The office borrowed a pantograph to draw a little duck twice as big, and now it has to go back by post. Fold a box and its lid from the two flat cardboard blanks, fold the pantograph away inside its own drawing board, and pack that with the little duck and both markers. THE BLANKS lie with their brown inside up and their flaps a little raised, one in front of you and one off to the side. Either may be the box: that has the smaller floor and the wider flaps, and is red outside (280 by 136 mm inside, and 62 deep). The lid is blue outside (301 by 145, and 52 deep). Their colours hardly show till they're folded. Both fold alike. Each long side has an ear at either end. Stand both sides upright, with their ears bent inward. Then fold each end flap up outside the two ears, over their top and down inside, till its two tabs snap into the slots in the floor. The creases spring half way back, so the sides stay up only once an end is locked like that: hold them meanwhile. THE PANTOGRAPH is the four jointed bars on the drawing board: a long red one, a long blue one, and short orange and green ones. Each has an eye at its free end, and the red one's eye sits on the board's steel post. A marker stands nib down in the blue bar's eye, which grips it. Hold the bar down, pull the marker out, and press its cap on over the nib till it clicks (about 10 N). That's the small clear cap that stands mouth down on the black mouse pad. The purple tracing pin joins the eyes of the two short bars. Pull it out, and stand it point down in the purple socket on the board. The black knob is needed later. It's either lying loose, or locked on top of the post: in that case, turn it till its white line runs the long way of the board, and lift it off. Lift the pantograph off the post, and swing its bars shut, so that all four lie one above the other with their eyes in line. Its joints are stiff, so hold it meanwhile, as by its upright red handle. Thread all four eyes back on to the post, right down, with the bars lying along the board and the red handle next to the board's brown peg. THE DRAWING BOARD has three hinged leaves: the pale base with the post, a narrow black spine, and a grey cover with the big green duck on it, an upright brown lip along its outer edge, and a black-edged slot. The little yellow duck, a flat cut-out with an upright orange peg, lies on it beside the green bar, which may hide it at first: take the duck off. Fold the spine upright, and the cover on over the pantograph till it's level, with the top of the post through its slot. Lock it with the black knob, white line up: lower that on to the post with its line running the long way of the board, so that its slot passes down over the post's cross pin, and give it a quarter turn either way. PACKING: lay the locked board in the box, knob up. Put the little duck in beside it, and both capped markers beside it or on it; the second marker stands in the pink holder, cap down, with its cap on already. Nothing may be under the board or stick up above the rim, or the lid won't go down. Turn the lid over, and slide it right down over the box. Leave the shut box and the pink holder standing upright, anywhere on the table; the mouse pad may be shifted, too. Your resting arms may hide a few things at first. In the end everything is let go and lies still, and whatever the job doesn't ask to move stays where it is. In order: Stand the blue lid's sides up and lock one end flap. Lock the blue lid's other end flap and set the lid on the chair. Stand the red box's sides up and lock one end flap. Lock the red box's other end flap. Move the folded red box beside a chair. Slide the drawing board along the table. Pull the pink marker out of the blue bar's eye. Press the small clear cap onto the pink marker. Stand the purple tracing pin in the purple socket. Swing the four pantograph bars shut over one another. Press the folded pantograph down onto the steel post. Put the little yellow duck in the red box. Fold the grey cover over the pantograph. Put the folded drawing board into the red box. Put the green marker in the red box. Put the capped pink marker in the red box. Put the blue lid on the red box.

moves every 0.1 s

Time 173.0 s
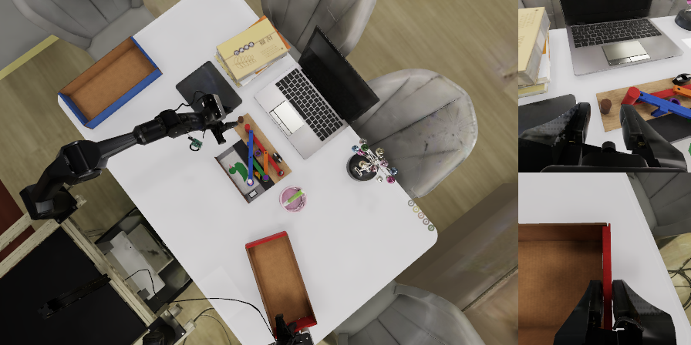C585 R534750149540591513528501404009 L484748319573563525533500405032

R542486496503523495493
R543486501503523495493
R542486506503523495493
R541486514503519495493
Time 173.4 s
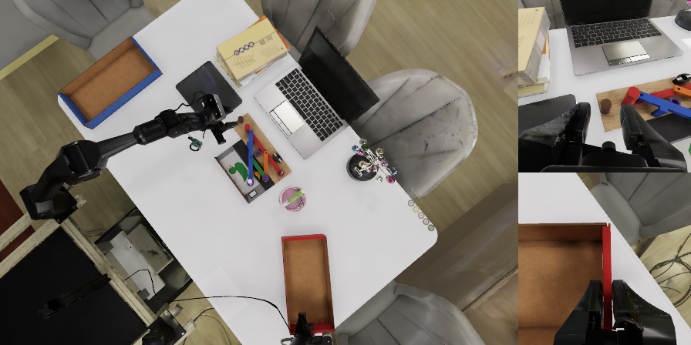C585 R547752147543590502503500400009 L484748319573563525533500405032

R540485521503516495493
R529482518502510495493
R522481519502506495493
R518483521501503495493
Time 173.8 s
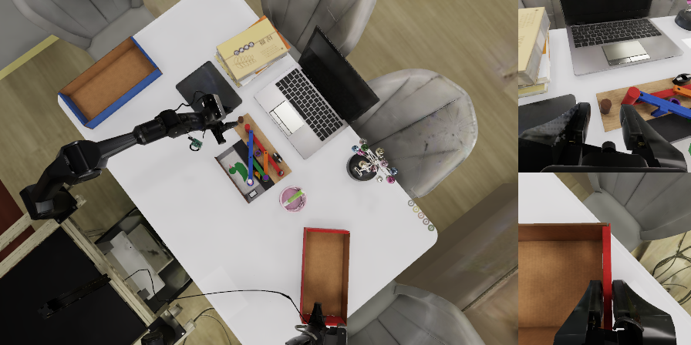C585 R556753153544590497493500400009 L484748319573563525533500405032

R517483522502502495493
R516484523502501495493
R511484521502501496493
R508485518502500496493
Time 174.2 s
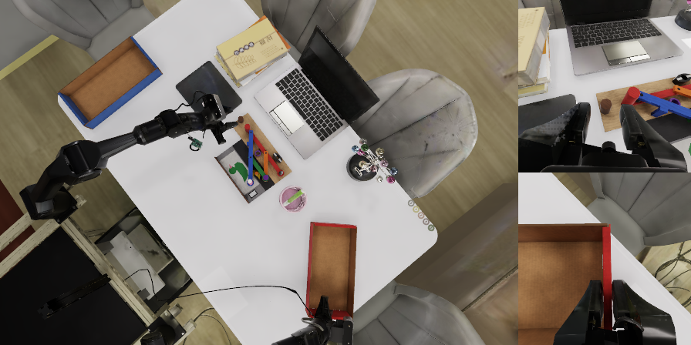C585 R561753157545589497492500400009 L484748319573563525533500405032

R504485513502500497493
R502485509502500497493
R501485508502500497528
R501485507502500497528
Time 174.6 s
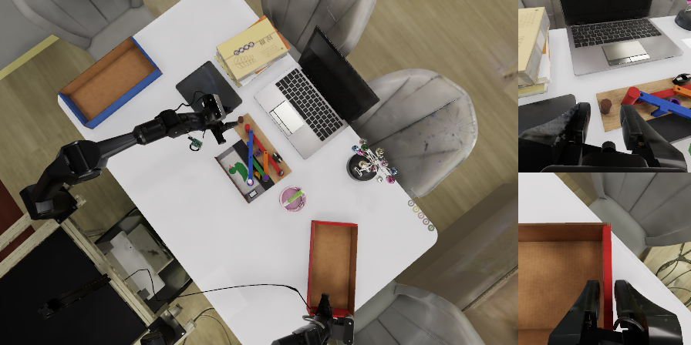C585 R561755159545589497492500400024 L484748319573563525533500405032

R501484507502500497520
R502478506502500496500
R502475504502501495500
R502474504502501495500
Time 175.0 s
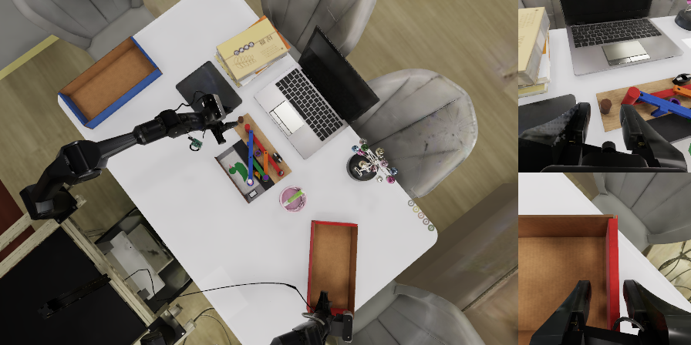C585 R561756160543590497492500400035 L484748319573563525533500405032

R502474504502501495500
R498458505502500494500
R494442505502500494500
R491431505502500494500
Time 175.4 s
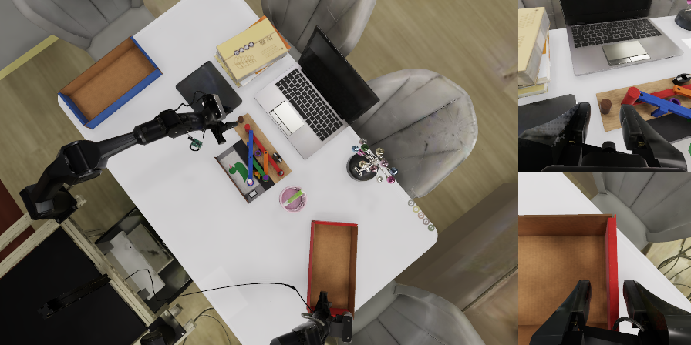C585 R559753160543590496491500400035 L484748319573563525533500405032

R490425505503500494500
R493438505503500494500
R496453505502499494500
R498465504502499494500
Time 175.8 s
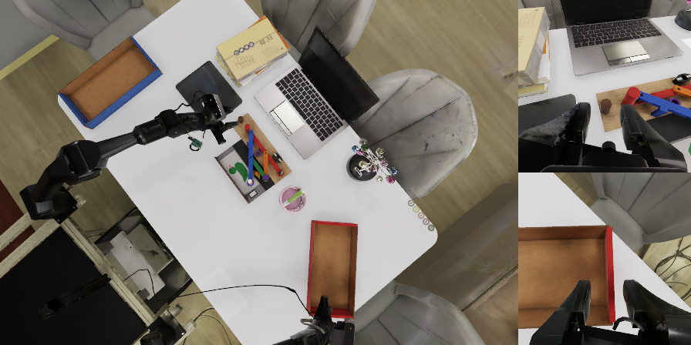C585 R558743160543590497491501400035 L484748319573563525533500405032

R499469504502499494500
R500469504502499494500
R500469504502499494500
R500469504502499494500
R500469504502499494500
R500469504502499494500
R500473504501499495500
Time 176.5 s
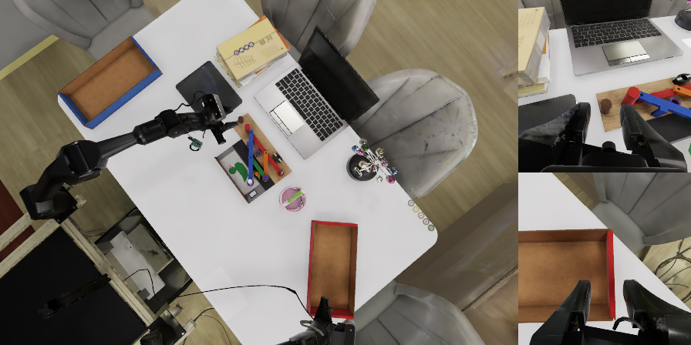C585 R558739161546589498491502400035 L484748319573563525533500405032

R500482503501500496500
R500493501
R500498500
hold
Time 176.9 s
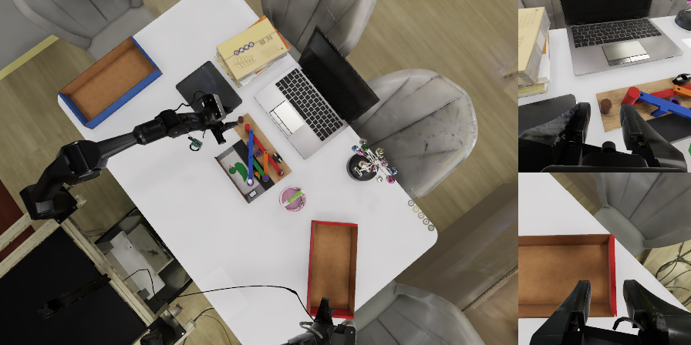C585 R558736161547588498492503400035 L484748319573563525533500405032

hold
L506509503500500502500
L511516505
L511521505499501504500
L508526503498501505500
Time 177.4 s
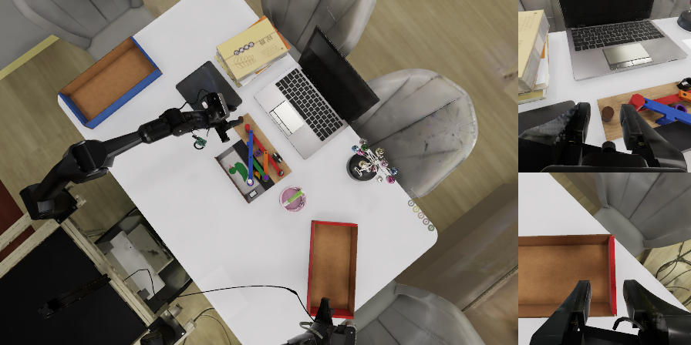C585 R558735161548588498491503400035 L487750321574563525532501405032

L506525501498501505500
L505520501499500504500
L504516501499500503500
L504514500499500503500
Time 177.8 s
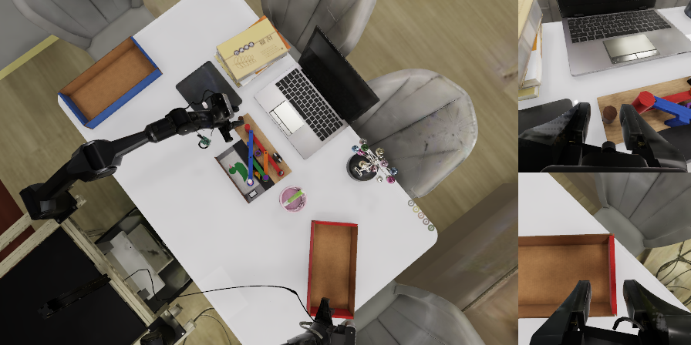C585 R558736161548588498491503400035 L489755322572565525532501405032

L504514499499500503500
L504514498499500503500
L504514498499501503500
L503512497
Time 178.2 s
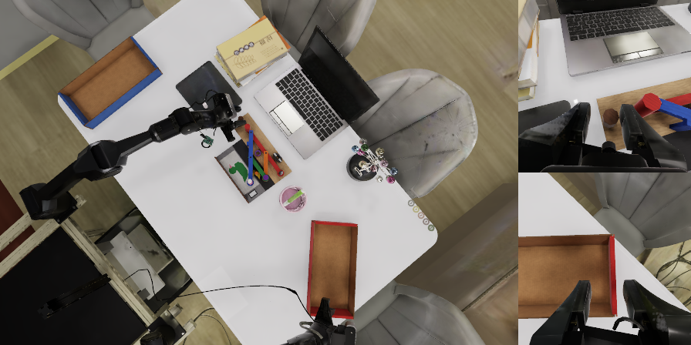C585 R558736161548588498491503400035 L490757322571566524532500405032

L501510497500501503469
L500508497500500502469
L499507499500500502482
L498508499500500502482
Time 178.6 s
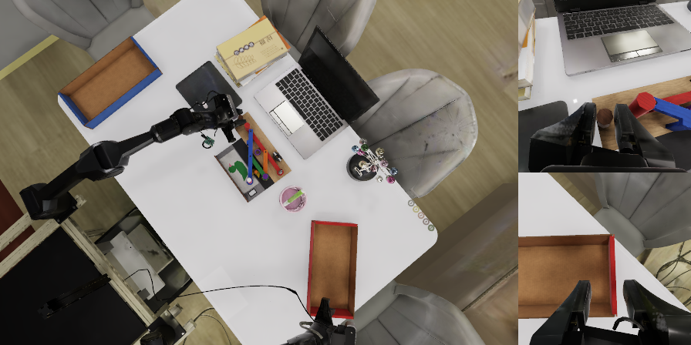C585 R558736161548588498491503400035 L491758321571566524531500405019

L498507499500500502483
L498508499
L498507499
L499508499
L498508499
L498507499
L498508499
L498508499
L498508499
L498508499
L498508499
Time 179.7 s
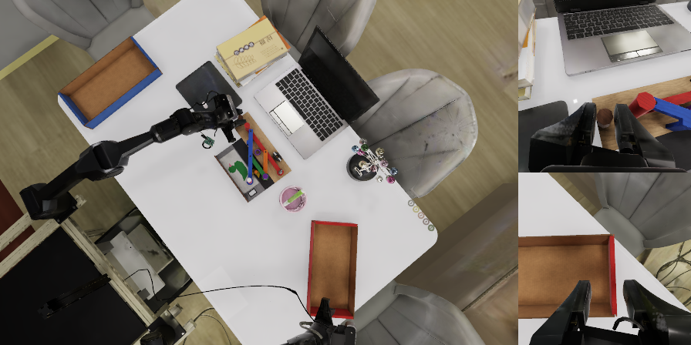C585 R558736161548588498491503400035 L491758322571566524531500405019

L499507499
L499507499
L499506499
L499506499
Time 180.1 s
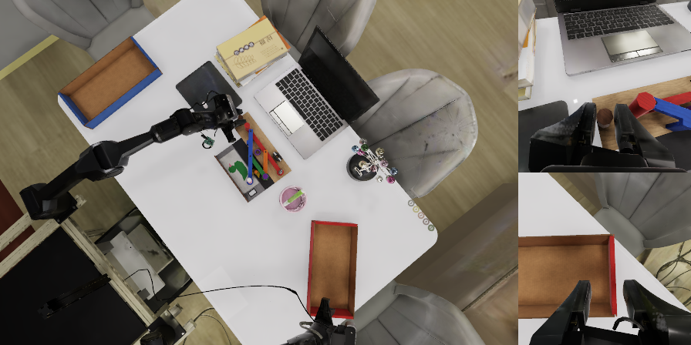C585 R558736161548588498491503400035 L491758322571566524532501405019

L497502495
L494497492500500501490
L484503483499500502490
L476508474
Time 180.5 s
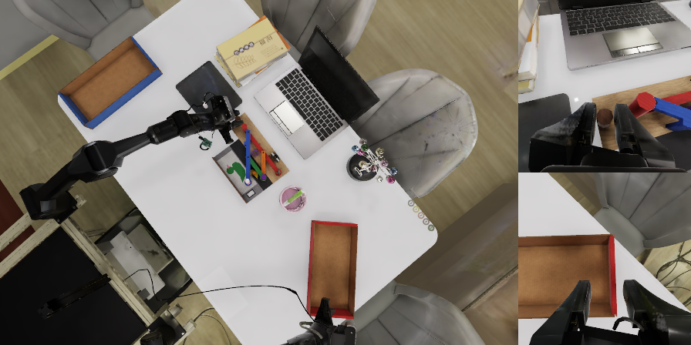C585 R558736161548588498491503400035 L487758320570566525533501406019

L478508474499502502490
L478511471499502503490
L478513470498502503490
L477516470498502504490
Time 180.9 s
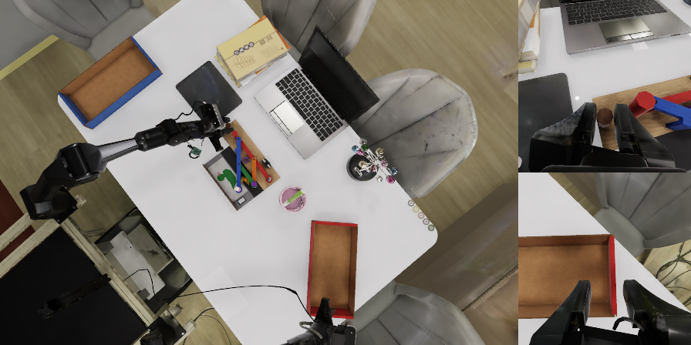C585 R558736161548588498491503400035 L479758314570566526533502406019

L485515477498502504490
L488516479497502504490
L488517480497502504490
L490516482497503504490
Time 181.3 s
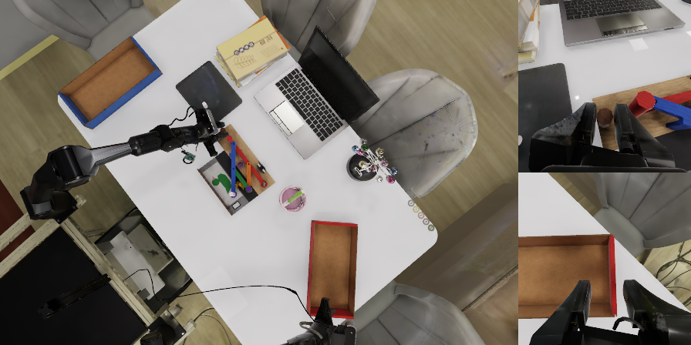C585 R558736161548588498491503400035 L475758310571566526533502406019

L494516485497502504490
L497516487497502504490
L498516488497502505515
L498516488497502505515
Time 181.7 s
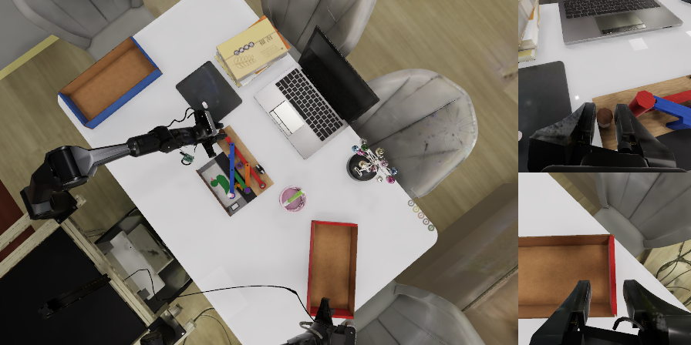C585 R558736161548588498491503400035 L474758309570566526533502405025

L498516488497502505512
L500512490497502503500
L501510491498502502500
L501510492498502502500
